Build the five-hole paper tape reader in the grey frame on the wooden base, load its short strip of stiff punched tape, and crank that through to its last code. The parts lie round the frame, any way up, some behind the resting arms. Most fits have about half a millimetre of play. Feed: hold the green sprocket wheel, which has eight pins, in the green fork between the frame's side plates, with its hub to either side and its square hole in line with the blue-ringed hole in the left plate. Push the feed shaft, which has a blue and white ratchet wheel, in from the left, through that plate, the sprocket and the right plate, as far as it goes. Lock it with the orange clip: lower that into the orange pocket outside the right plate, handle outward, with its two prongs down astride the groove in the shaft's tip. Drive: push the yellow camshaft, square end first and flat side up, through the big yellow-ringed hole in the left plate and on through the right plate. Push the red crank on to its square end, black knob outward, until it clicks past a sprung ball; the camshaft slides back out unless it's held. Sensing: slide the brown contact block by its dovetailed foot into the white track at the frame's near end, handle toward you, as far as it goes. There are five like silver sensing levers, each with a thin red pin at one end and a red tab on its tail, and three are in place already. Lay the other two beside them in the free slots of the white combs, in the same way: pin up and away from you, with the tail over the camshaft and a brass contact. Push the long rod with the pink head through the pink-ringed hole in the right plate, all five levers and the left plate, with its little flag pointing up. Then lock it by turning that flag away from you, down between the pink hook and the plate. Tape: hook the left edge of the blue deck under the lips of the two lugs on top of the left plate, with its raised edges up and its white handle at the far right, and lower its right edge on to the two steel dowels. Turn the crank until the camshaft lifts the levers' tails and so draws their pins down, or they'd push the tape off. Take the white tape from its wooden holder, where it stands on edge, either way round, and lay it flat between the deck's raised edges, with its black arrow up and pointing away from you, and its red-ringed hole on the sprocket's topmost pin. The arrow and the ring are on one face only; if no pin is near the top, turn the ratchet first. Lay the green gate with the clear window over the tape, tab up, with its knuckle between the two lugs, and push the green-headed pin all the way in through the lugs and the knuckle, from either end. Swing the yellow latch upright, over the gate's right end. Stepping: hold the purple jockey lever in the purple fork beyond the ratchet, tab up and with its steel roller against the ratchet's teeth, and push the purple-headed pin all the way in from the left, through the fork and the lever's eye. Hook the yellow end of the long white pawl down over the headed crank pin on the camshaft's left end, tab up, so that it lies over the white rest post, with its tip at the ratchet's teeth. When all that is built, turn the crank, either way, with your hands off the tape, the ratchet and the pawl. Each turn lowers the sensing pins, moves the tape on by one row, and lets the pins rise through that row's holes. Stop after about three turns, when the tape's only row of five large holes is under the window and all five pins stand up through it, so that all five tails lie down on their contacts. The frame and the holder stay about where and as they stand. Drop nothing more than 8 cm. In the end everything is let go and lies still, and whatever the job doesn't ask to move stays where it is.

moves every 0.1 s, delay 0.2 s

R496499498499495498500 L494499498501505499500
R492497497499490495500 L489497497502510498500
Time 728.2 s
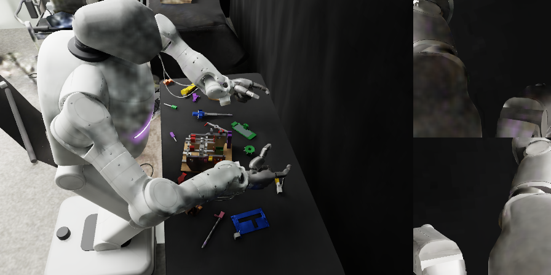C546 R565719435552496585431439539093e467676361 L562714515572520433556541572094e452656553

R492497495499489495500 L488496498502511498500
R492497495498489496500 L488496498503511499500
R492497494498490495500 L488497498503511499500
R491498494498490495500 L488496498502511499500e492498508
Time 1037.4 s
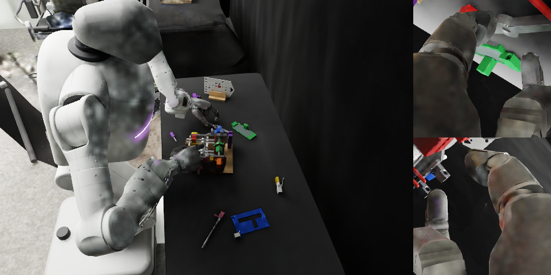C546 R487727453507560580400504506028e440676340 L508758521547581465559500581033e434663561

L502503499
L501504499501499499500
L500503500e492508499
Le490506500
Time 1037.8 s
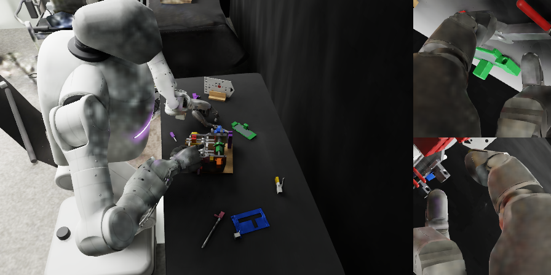C546 R487727453507560580400504506028e440676340 L509760521548581466558499581033e433665561

L498502501
hold
hold
L500500500500501500483
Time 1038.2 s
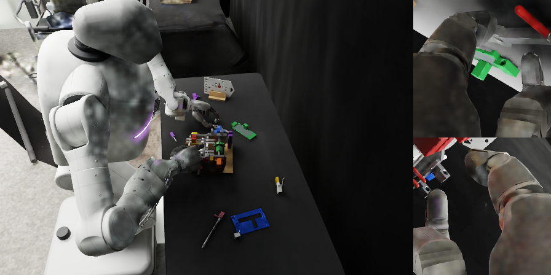C546 R487727453507560580400504506028e440676340 L509760521548581467558499581033e431667560

L500500500500501500483
hold
hold
hold
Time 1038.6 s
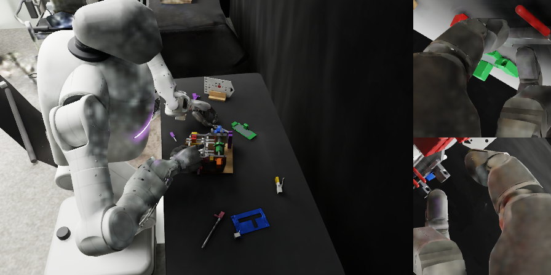C546 R487727453507560580400504506028e440676340 L509760521548581466559499581015e431667560

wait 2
L500501500
hold
L499501500
L499501500e490506500
L500502500499499501500e488507500
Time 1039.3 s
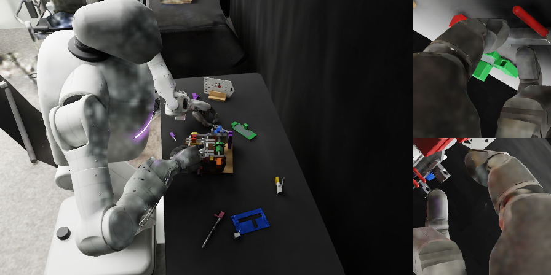C546 R487727453507560580400504506028e440676340 L509760521548581466559499581015e430667560

L498504501
hold
L500501499
hold
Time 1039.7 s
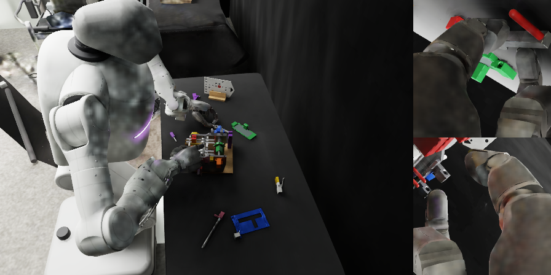C546 R487727453507560580400504506028e440676340 L509761521548581466558500581015e428669560

L500501499e491506499
L500501500e489507499
L497503500
L499502500
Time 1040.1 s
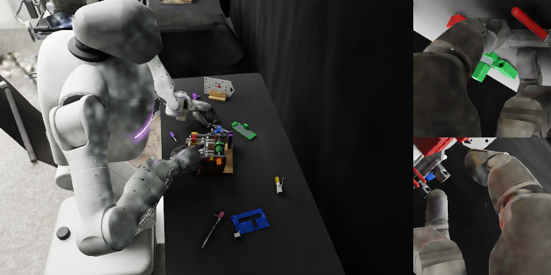C546 R487727453507560580400504506028e440676340 L509761521548581466558500581015e426670560

L500500500
hold
hold
hold
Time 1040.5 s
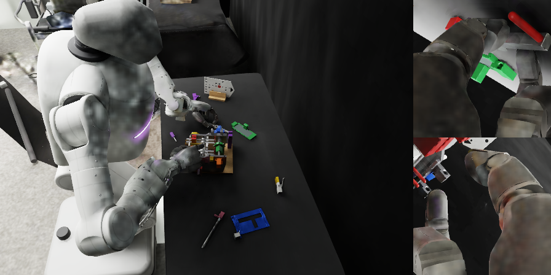C546 R487727453507560580400504506028e440676340 L509761521548581466558500581015e425671560

hold
L500499500
L500499500500500500485
L500500500500500499485
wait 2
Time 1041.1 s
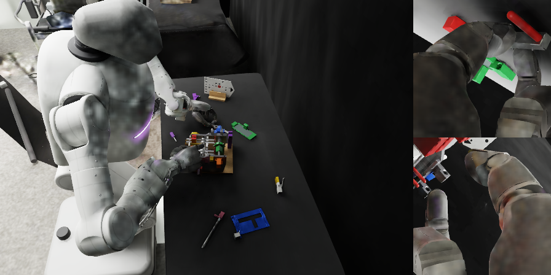C546 R487727453507560580400504506028e440676340 L509761521548581466558500581006e425670560

hold
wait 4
L500488500
L500477500
L501474502
